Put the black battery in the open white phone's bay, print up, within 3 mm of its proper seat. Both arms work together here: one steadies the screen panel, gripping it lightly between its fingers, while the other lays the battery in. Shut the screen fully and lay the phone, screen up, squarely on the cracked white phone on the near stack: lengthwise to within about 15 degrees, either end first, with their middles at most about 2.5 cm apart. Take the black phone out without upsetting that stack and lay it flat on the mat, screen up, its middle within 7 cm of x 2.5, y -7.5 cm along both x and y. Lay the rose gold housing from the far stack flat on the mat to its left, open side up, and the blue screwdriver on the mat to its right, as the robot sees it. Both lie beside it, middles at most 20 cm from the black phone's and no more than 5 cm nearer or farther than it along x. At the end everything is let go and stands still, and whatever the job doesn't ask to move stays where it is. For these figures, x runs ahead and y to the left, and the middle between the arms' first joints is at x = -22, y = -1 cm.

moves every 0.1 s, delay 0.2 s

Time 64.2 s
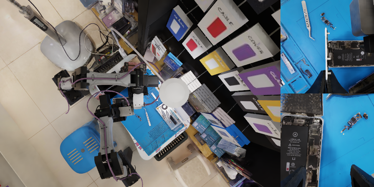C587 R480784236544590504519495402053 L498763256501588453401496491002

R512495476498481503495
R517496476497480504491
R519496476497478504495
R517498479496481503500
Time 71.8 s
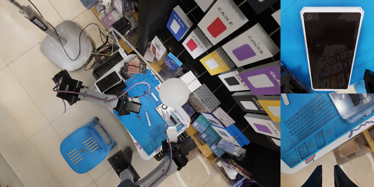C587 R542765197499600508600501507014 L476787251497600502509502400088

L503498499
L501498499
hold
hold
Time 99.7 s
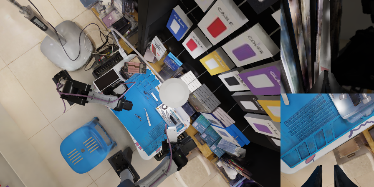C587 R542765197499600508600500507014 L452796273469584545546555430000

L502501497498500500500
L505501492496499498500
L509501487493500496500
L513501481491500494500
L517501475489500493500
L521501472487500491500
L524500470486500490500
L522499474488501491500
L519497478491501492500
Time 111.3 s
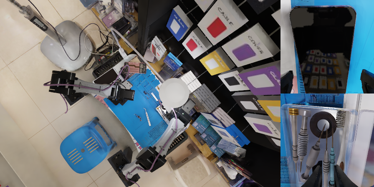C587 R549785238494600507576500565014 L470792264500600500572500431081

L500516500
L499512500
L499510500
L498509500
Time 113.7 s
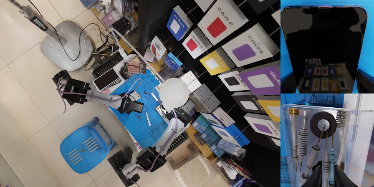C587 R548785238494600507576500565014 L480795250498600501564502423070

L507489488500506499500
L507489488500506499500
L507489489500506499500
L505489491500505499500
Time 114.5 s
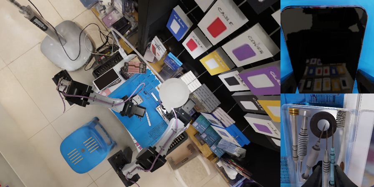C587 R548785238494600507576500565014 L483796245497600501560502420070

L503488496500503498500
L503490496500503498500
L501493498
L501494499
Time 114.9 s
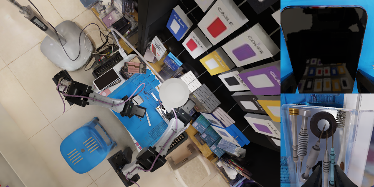C587 R548785238494600507576500565014 L483795245497600501559502419070

L502494500
L502495500
L502495500
L503496500
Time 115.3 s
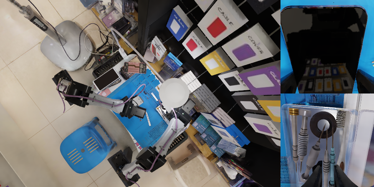C587 R548785238494600507576500565014 L483794244497600501558503418070

L503496500
L503496500
L502496501
L502497500
L501498500
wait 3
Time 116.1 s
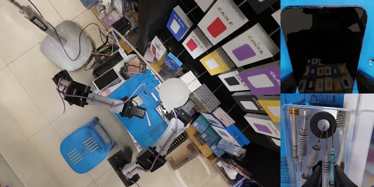C587 R548785238494600507576500565014 L483793244498600501558502418070

L500506500
L500512500
L500515500
L499518501
L496518502
L494517502
L494516502501500503514
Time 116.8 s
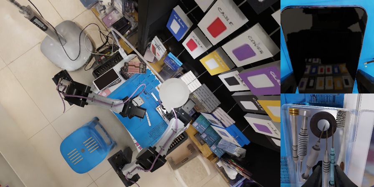C587 R548785238494600507576500565014 L485793244501600500558500418070

L494515502501500504514
L493515502501500504510
L493515503501500504500
L493515502501500504500
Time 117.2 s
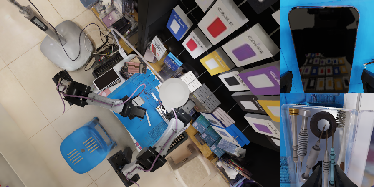C587 R548785238494600507576500565014 L485794244501600500558499418083

L493514502501500504500
R500503502 L495497503501500503500
R500507504 L497478504
R500509505499499500500 L498469504
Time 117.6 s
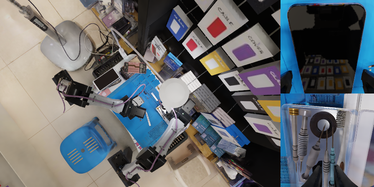C587 R548785238494600507576500565014 L484796244500600501558501418083

R501513508 L503457510500503499500
R502514510 L505449516499506497500
R505508510 L505455515499505497500
R507504512503499498500 L507459526500509495500
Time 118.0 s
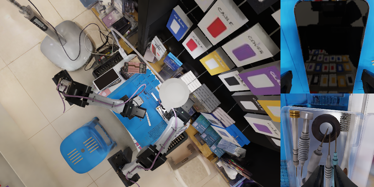C587 R547788238492600504576503565014 L483792245496600502556504417083

R508503513504500497500 L507467533500515494500
R508503512504500497500 L506472532501515495500
R506504510503500498500 L507473537501517494500
R505505508502500498500 L506475539502520494500
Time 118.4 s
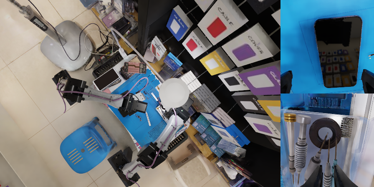C587 R547791239492600504575504566014 L485784252499600501549501413083

R505504507 L505477534501519494500
R505504507 L507476538501520493500
R504505507 L508475538501521492500
R504505506 L508476533501519492500
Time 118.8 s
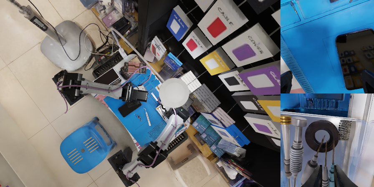C587 R547792240492600504575503566014 L487781264503600502535501406083

R504506505 L510476535501520492505
R504507504 L511475536501522491505
R503508503 L511476532501520491500
R502509502 L513476535500518490500
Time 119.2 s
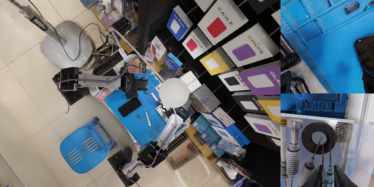C587 R548793241493600505575502566014 L489778275506600502519501402086

R502509502 L514476535500516490500
R502509502 L515477534499514490500
R502509502 L514479530499510490500
R502509502 L512484523498508492500
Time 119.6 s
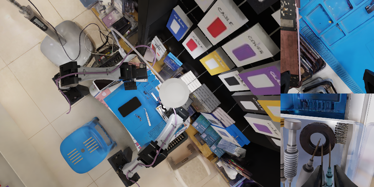C587 R548794241493600505575502566014 L489777288508600502504502400088

R502509502 L511488517498505493500
R502508502 L511489514498504493500
R502508502 L511490512498503494500
R502508502 L511491510498502494500
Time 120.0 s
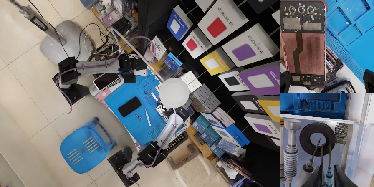C587 R548794241493600505575502566014 L489776296510599502498502400088

R502508502 L511492509498501495500
R502508502 L510493509498501495500
R502508502 L510494509498501495500
R502508502 L510494509497501495500
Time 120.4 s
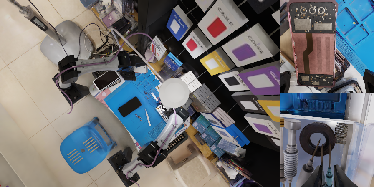C587 R548794241493600505575502566014 L490776300511599502497502400088

R502508502 L510494505497501495500
R502508502 L511494502497501496500
R502508502 L511493500498500496500
R502508502 L510492500498500495500
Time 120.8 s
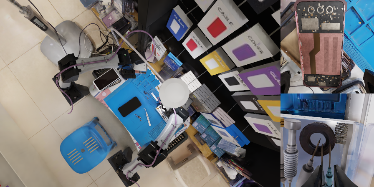C587 R548794241493600505575502566014 L490776302511599502497502400088

R502508502 L509492500498500496500
R502508502 L508492499498500496500
R502508502 L508493500498500496500
R502508502 L505495500499500497500
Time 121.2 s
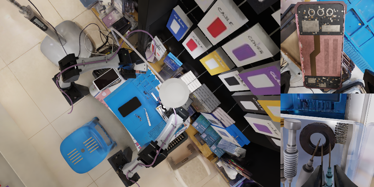C587 R548794241493600505575502566014 L491776302512599501497502400088

R502508502 L503497501
R502508502 L502498501
R502508502 L501498501
R502508502 L501498501
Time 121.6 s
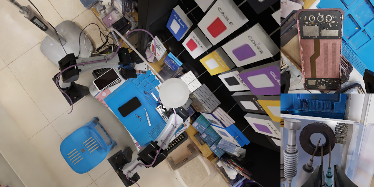C587 R548794241493600505575502566014 L492775302514599500497500400088

R502508502
R502508502
R502508502
R502505502501500500495 L501507502500499503500
R502502502501500500495 L503513504500499506500
R503500502 L503518506500498508500
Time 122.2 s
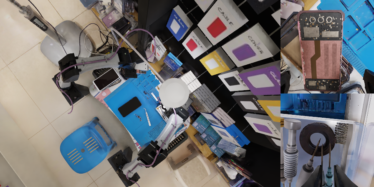C587 R548794241493600505575502566013 L492775302515599500497500400088

R504499503 L498521504500498509500
R505498504 L492521503500498509500
R505498505 L491517502500498507500
R505497505 L494515503501498506500
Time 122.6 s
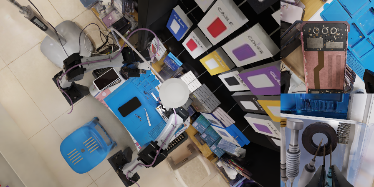C587 R547794240493600504575503566008 L496777303513599499497500400088

R505497505 L494515503501498506500
R505497505 L495517503501498505500
R505497505 L495517502501498504500
R505497505 L495517502501498504500
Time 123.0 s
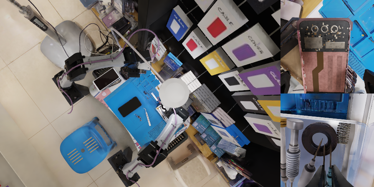C587 R548794240493600504575503566008 L495780303511599499497499400088

R504497504 L493516502501498504500
R503497502 L492516501501498505500
R502497501 L491516501501498506500
R501497501 L491515501501498506500
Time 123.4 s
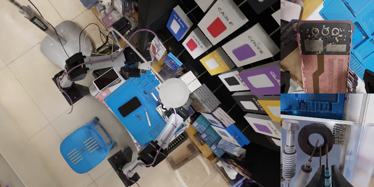C587 R548794241493600505575502566008 L496781304512599499497499400088

R501498501 L491515501501498506500
R500498501 L491514501501499505500
L491512500500499505500
L493508500500499503500
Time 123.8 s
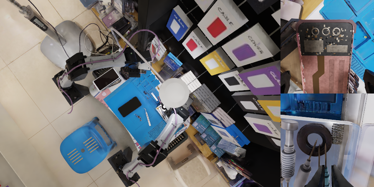C587 R548793241493600505575501566008 L495782304510599499497499400088

L497504500
hold
hold
hold
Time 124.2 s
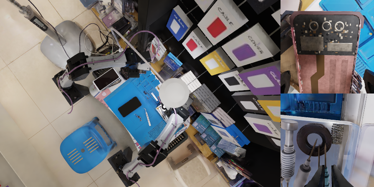C587 R549793241494600506575501566008 L494785304507600500498500400088

hold
R499499499
R498500498
R498501498
R498502497
R498502497
R498503497
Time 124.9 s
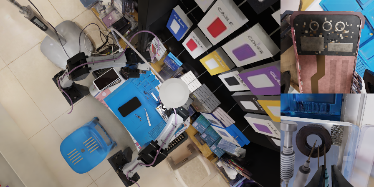C587 R548794242493600506575501566008 L494785304507600500498500400088

R499504498
R500504499
R501505500
R501506500
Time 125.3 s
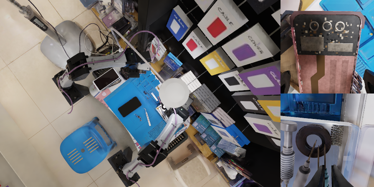C587 R548794242494600506575500566008 L494785304507600500498500400088

R501507500
R501508500
R501508500
R501508500
R501508500
R501508500
R501508499
R500508499
R500508499
R500508498
R501506499
R502504501
R503504502
R504504503
R502504501
R502504501
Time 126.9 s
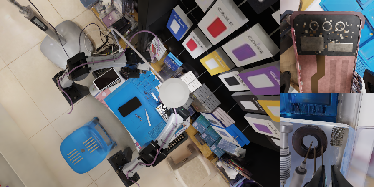C587 R549794243494600507575500567008 L494785304507600500498500400088

R502504500
R502504501
R502500501
R502496500
R500496499
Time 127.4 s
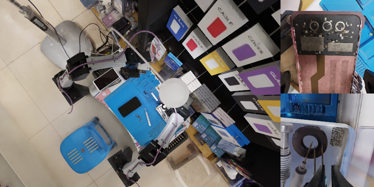C587 R549794243493600506575501567008 L494785304507600500498500400088

R498496497
R498496497
R498496497
R498496497
R498496497
R498496497
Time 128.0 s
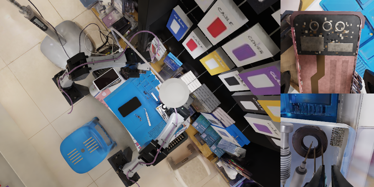C587 R549794243493600506575501567008 L494785304507600500498500400088

R498496497
R498496497
R498497497
R499497498
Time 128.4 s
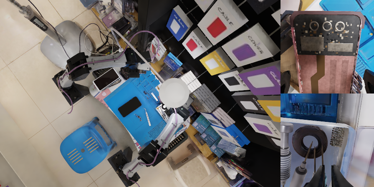C587 R549794243494600507575500567008 L494785304507600500498500400088

R499497498
R499497498
R499497499
R500497499
R501497500
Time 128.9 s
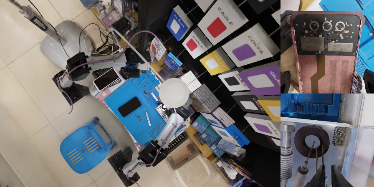C587 R549794242493600506575501567008 L494785304507600500498500400088

R502497502
R502497502
R503497502
R503497502
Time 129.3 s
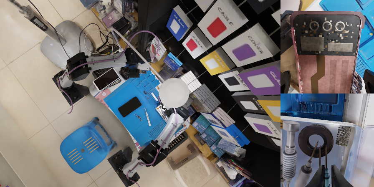C587 R548794241492600505575503567008 L494785304507600500498500400088

R502497502
R502497502
R502497502
R502498502
R502500502
R502500502
R501500502
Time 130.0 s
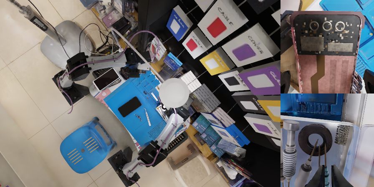C587 R548793242493600505575502567008 L494785304507600500498500400088

R502500502498500501508
R502500501496500504508
R501503499494500506505
R495515493490500510500
R489528486488500512500
R488532485489500511500
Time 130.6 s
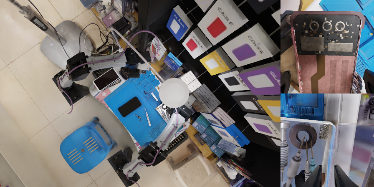C587 R552786246496600509575497567015 L494785304507600500498500400088

R489529486492500509500
R492525490494500507500
R493524491495500506496
R493525491495500506500
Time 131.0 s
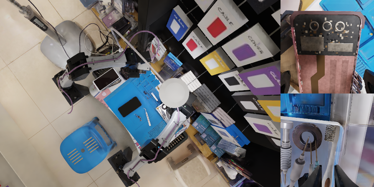C587 R551789244491600503575504566015 L494785304507600500498500400088

R494525491495500506495
R494525492495500506500
R494525492495500506500
R494525492495500506500
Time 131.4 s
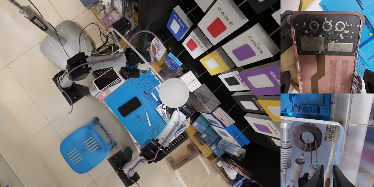C587 R551789244491600503575504566009 L494785304507600500498500400088

R494524492495500506500
R494524492495500506500
R495520493496500505500
R496512495498500504500
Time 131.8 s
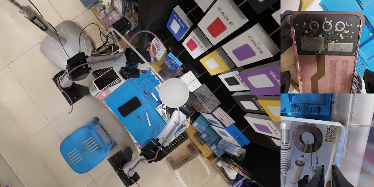C587 R550792244490599502575506566008 L494785304507600500498500400088

R496510495498500503500
R496510495498500503500
R496511495497500503500
R496511495497500503500
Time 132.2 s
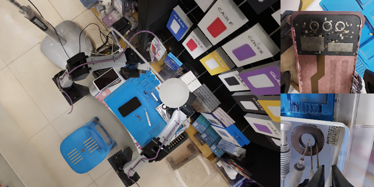C587 R550793243488599501575508566008 L494785304507600500498500400088

R496511495497500503500
R496511495497500503500
R496510495497500503500
R496511495497500503500
R496510496497500502500
R496510495497500502500
R496510496497500502500
R498504498497500502500
R501498500497500502500
R500496500497500502500
R499494499
R496494495
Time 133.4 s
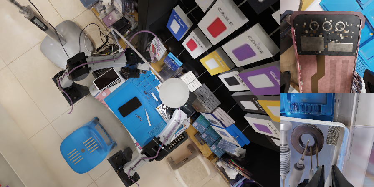C587 R550793244487599500575510566008 L494785304507600500498500400088

R494495493
R494495494
R493497493
R493498493
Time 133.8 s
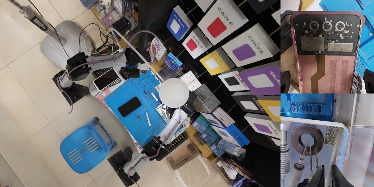C587 R550793243486599499575511566008 L494785304507600500498500400088

R494498494
R494498494
R495498495
R495498495
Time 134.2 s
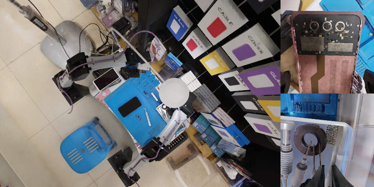C587 R550793243487599500575510566008 L494785304507600500498500400088

R495498495
R495498495
R495498495
R495498495
R497500497500500500500
R499501500501500499500
R501501501502500498500
R503501503502500497500
R502501503502500497500
R502501503502500497500
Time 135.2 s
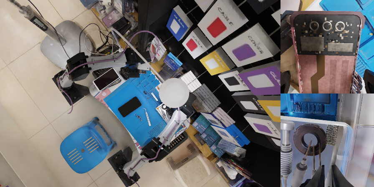C587 R550793243487599501575509566008 L494785304507600500498500400088

R503496503
R504490504
R504485503
R503480502
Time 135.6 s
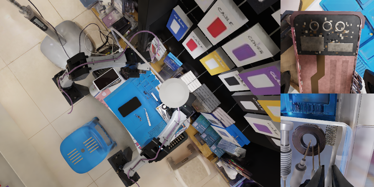C587 R550793243488599502575508566008 L494785304507600500498500400088

R499482499
R497485496
R496487495
R497487496
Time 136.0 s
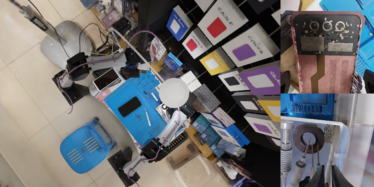C587 R550792243488599502575508566008 L494785304507600500498500400088

R498487498502500497500
R499489500503500496500
R502485503504500495500
R502485503504500496500
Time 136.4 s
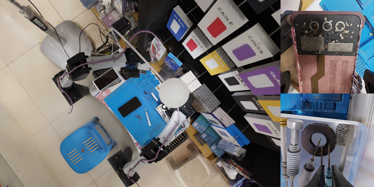C587 R548794240486599499575511566008 L494785304507600500498500400088

R503485504503500496500
R502484504503500496500
R503484504503500496500
R503484504503500496500
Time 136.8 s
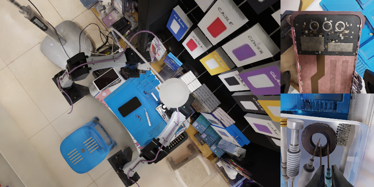C587 R548794240487599500575510566008 L494785304507600500498500400088

R503484504503500496500
R502485503503500497500
R502490502
R501497501
R500502500
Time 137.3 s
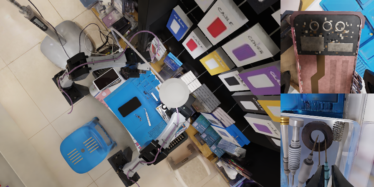C587 R548790241489599502575506566008 L494785304507600500498500400088

R499504499
R499504499
R499504499
R500503500
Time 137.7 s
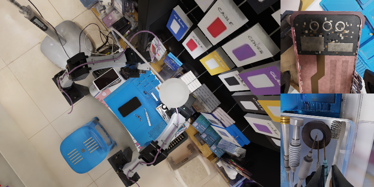C587 R549789241490599503575505566008 L494785304507600500498500400088

R500502500
R500502500
R500502500
R500502500
R500502500
R500502500
R500502500
R500502500
R500502500
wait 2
R498504499
R497506498
R497506498
R497509497
R498509498
